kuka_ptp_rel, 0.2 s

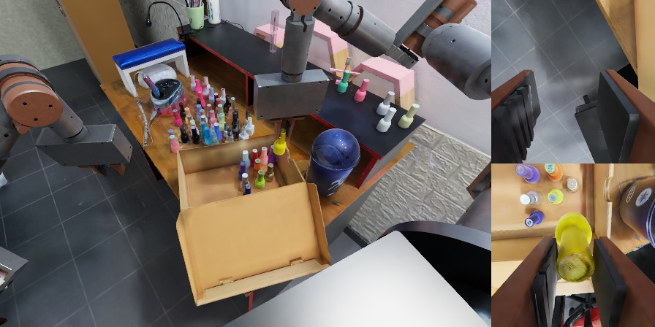R joints -7 49 33 -105 92 117 91, 499 -302 267, 1 0 -100, -27 -96 0, 19. L joints -145 -95 137 -91 -36 119 -52, 617 112 204, 16 -7 -98, -36 -93 0, 33. Torso joints 542. Base. Head -25 50. Camera 146 -35 659, 58 -27 -76, -43 -90 0

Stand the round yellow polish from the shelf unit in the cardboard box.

R: PTP_REL {A1 -2.85, A2 4.18, A3 -2.16, A4 -0.02, A5 -3.83, A6 -2.77, A7 2.34}
R: GRIP(8.1)
L: GRIP(33.1)
